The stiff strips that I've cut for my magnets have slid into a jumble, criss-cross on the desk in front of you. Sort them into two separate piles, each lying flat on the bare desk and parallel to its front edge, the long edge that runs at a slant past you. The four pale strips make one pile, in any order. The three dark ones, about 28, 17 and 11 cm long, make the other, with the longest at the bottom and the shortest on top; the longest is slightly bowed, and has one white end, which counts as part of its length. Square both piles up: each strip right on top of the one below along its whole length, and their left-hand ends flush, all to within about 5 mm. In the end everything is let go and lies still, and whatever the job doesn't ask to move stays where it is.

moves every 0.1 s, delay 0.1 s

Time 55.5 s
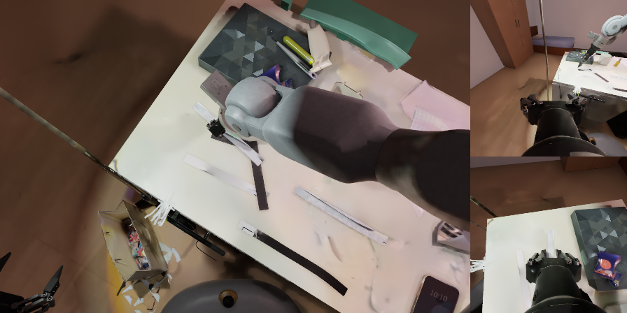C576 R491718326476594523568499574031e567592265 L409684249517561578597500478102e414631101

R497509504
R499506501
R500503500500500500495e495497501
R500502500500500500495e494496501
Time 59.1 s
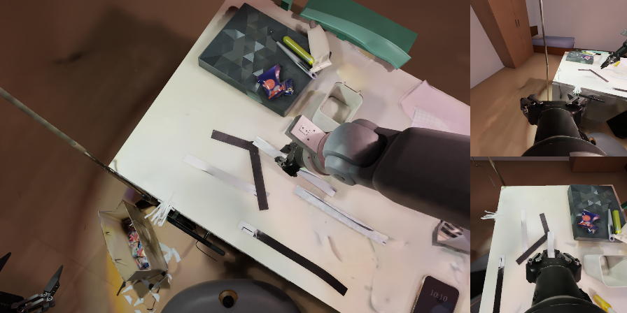C576 R530713302472594521557498582022e600575251 L409684249517561578597500478102e414631101

R553502462499495500500e545497461
R548505466e540503463
R540508471499500501500
R527508479
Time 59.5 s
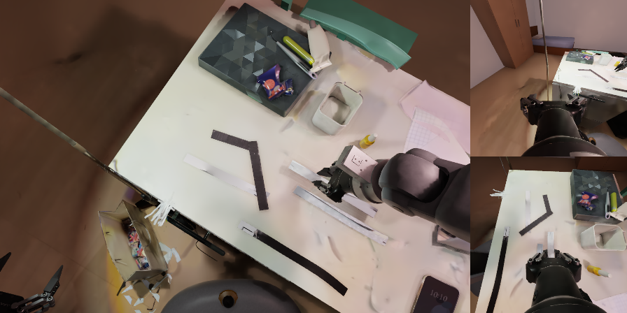C576 R550714290471594520552498585022e615574238 L409684249517561578597500478102e414631101

R519509485
R508505493
R504503496
R501501498
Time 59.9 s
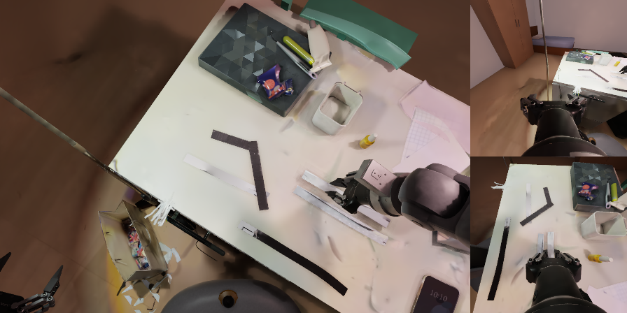C576 R556716285470594519553499585022e619574233 L409684249517561578597500478102e414631101

R501501498
R501501498
R501501498
R501501498
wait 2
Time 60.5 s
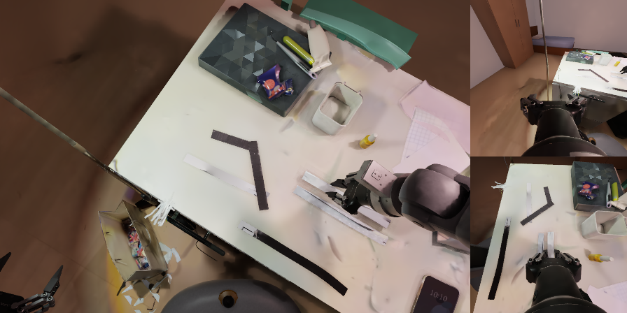C576 R557717285470594519552499585022e619574233 L409684249517561578597500478102e414631101

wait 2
R497502496
R495504492
R492505487
R490505484
R490505484
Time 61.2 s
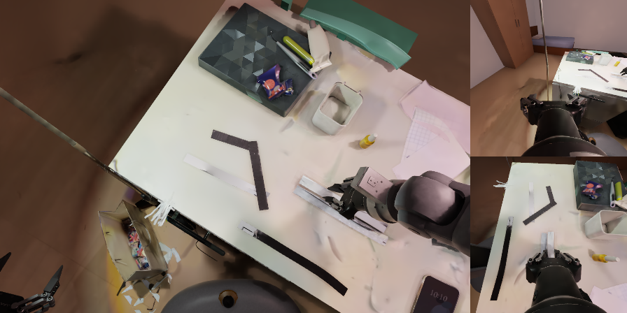C576 R555718282471594519552499585022e619575233 L409684249517561578597500478102e414631101

R492505486
R496505493
R499505497
R500503501
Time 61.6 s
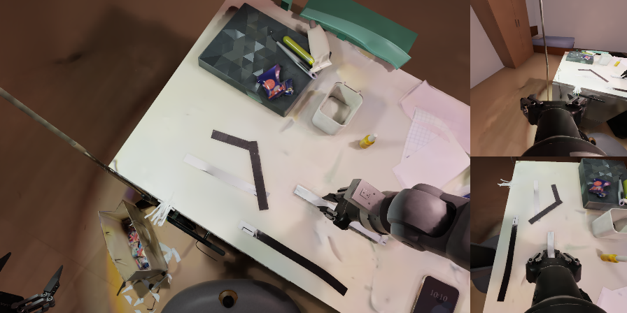C576 R552720277470594519552499585022e620576233 L409684249517561578597500478102e414631101

R500501502
R499500503
R499500502
R499500502
R500500502
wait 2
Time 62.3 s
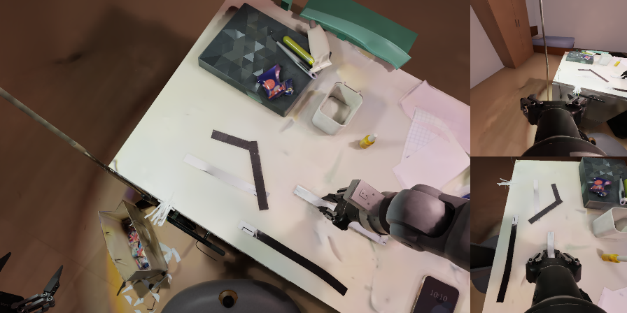C576 R552720277470594519552499585022e619577233 L409684249517561578597500478102e414631101

hold
hold
R500499500500499500514
R500499500500499500510
R500499500500500500507
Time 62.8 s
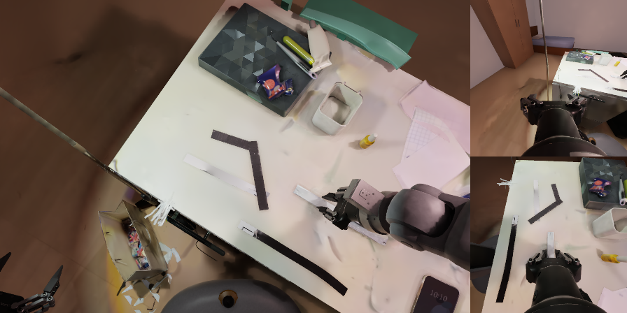C576 R552720277470594519552499585028e619577234 L409684249517561578597500478102e414631101

R500498500
R493491502500503500500
R486485504500507500500
R473486508500516500500
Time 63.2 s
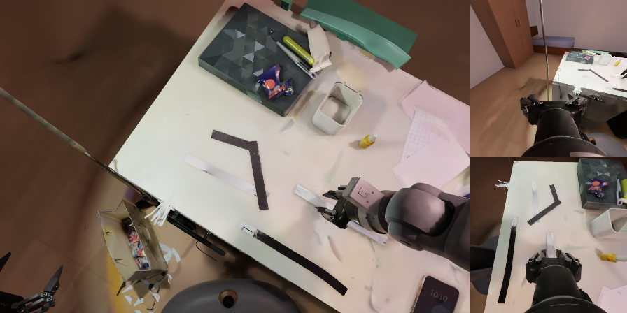C576 R551718278471594520555499583031e619577234 L409684249517561578597500478102e414631101

R465492510500524500500
R460497507499526500500
R462499505499526500500
R462499507500526501500e481529522
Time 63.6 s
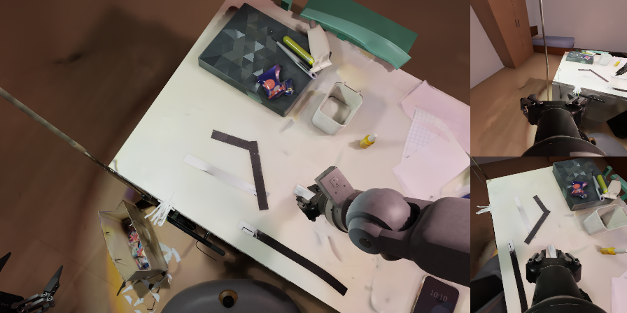C576 R540715283482594529582498558031e615581240 L409684249517561578597500478102e414631101

R463500507500526501500e478531523
R460501508499525501500
R457500511499524501500
R464501511500514500500
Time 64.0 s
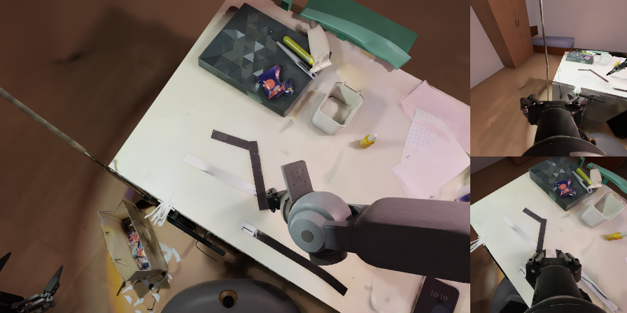C576 R528716286493594532596499526031e606591248 L409684249517561578597500478102e414631101

R473503509501503500500e480517512
R488503505e493511503
R496502501
hold
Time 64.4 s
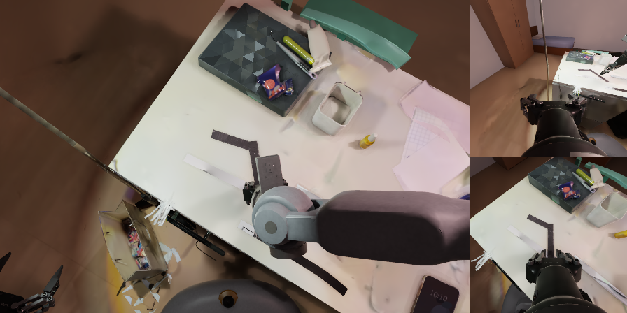C576 R517716289496594534599499514031e597597254 L409684249517561578597500478102e414631101

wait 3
R499504505
R498509510
R498511511
R499511509
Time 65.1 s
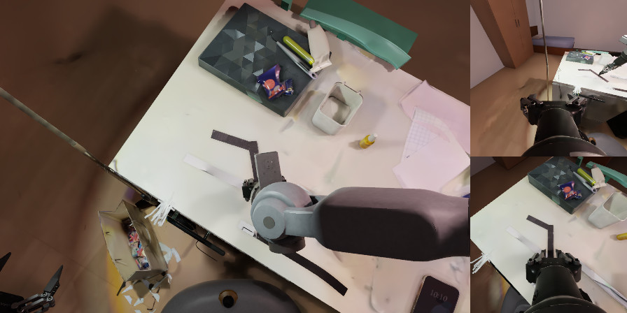C576 R517718291496594534599499515031e596598255 L409684249517561578597500478102e414631101

R500509504
R500507501
R500504499499500500495
R500502499500500500495
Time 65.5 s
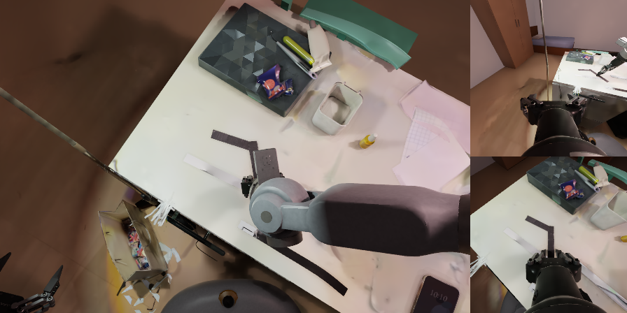C576 R516721293496594534599499515031e594600256 L409684249517561578597500478102e414631101

R501501499500500500495
R500502498500500500495
R500502498499500500495
R501501498499500500495
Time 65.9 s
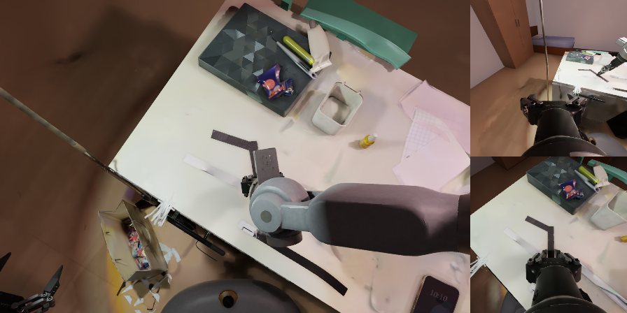C576 R516721293496594534599499514025e594600256 L409684249517561578597500478102e414631101

R500501498499500500495
R500501498500500500495
R500497498500500500495
R500492498500500500495
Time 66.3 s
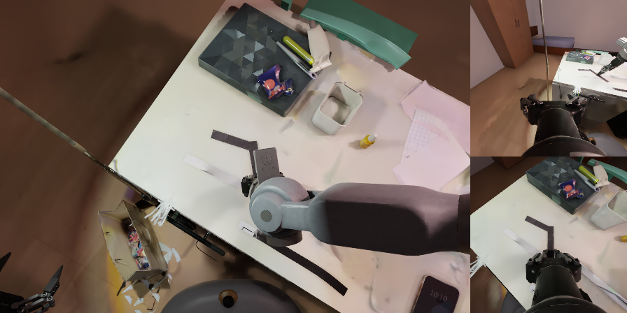C576 R516721293496594533599499514021e594600256 L409684249517561578597500478102e414631101

R501486501500500500508
R501482503e508496496
R500487504e507499496
R499494502
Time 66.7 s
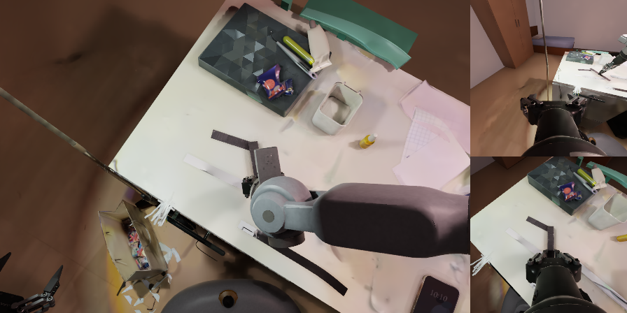C576 R516717292496594533599499515021e596598255 L409684249517561578597500478102e414631101

hold
R500498502
R501498503
R501498503
R501498502
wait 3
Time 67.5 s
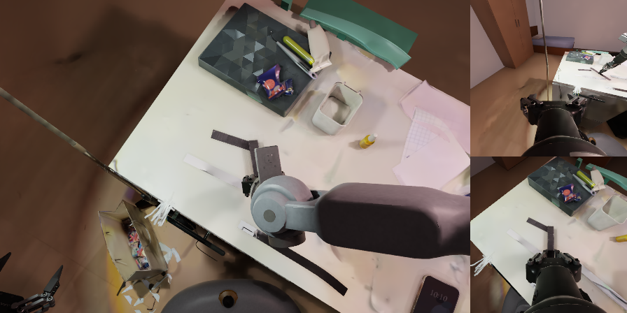C576 R516716293496594533599499514021e597598254 L409684249517561578597500478102e414631101

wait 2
R503497490500495500500
R506493481500490500500
R510495470499481500500
R512497467499475500500
R514500466499473499500e530492477
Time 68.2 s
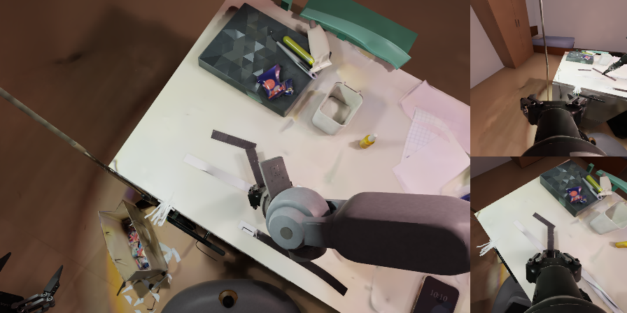C576 R518714288491594533595499530021e602595251 L409684249517561578597500478102e414631101

R513501467499473500500e528493477
R512503466498474500500
R514503467499474499500
R514504467499475500500
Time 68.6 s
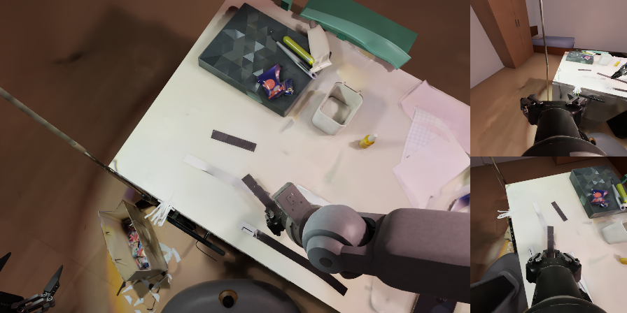C576 R523713275479594527576499565021e613591243 L409684249517561578597500478102e414631101

R515507464499477500500
R513509472499487499500e503487496
R509511479498496499500e497491503
R504506490
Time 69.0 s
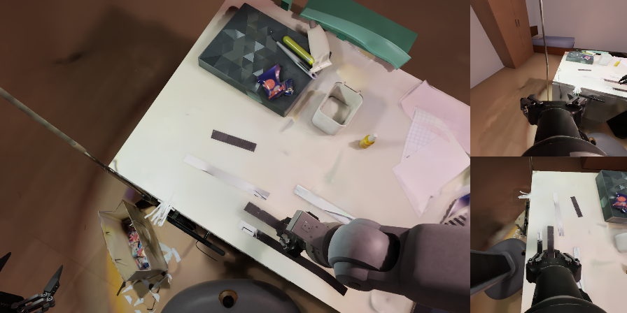C576 R527715264472594519553498585021e617586238 L409684249517561578597500478102e414631101

R502503495
hold
R500501498
R500501498
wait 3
R497502496
R494504492
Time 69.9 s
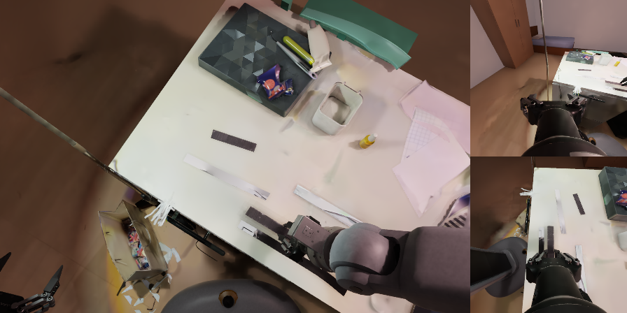C576 R528717261472594518552499585021e616586239 L409684249517561578597500478102e414631101

R492505487
R489504485e491502510
R490504486e490501510
R493505487
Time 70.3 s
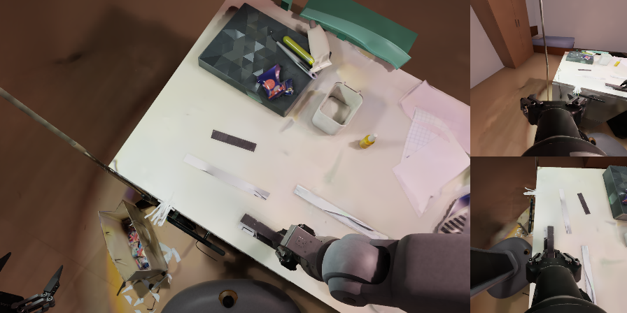C576 R525719257472594519553499585021e614587241 L409684249517561578597500478102e414631101

R497505493
R499505496
R500503500
R501501501
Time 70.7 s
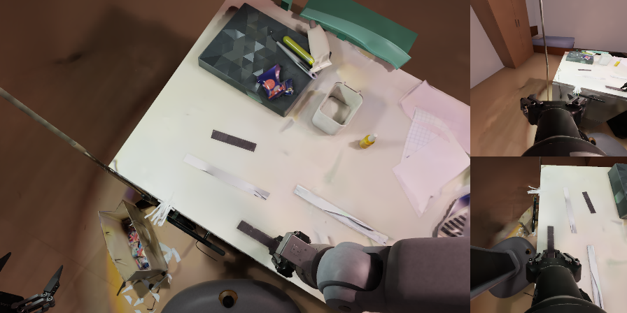C576 R524720254472594518552499585021e612588243 L409684249517561578597500478102e414631101

hold
hold
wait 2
R501500501500501500514
R500500501500501500510
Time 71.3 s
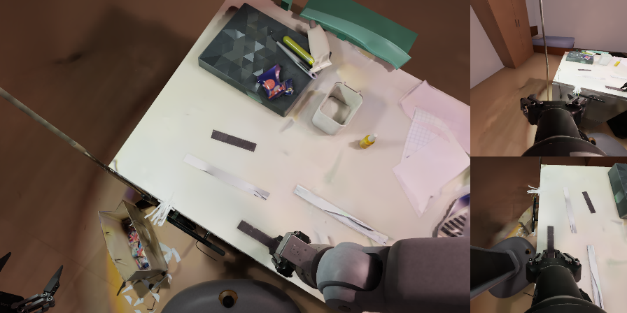C576 R524720254472594518552499585023e612588243 L409684249517561578597500478102e414631101

R500499501500500500507
R499498501
R497490509
R495483517
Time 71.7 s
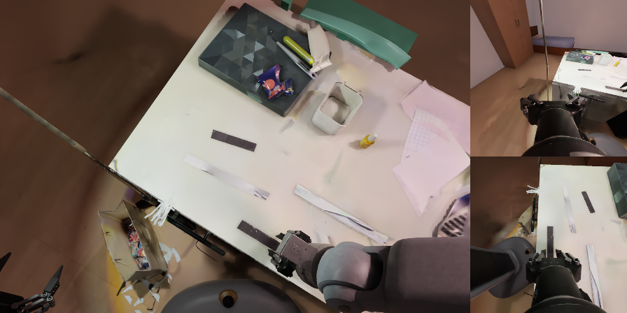C576 R524720254472594518553499585031e612588243 L409684249517561578597500478102e414631101

R489485540501497501500e486481510
R486492556501494501500e477483518
R486497571502492499500
R486499572502492499500
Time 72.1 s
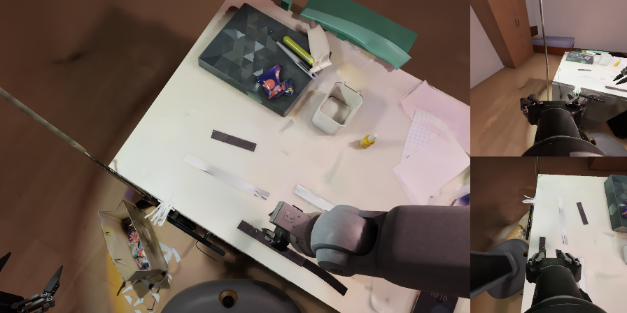C576 R520716266470594516548501587031e608582246 L409684249517561578597500478102e414631101

R485498574502492500500
R486499573501492499500
R486500570502494499500
R486500565502495500500
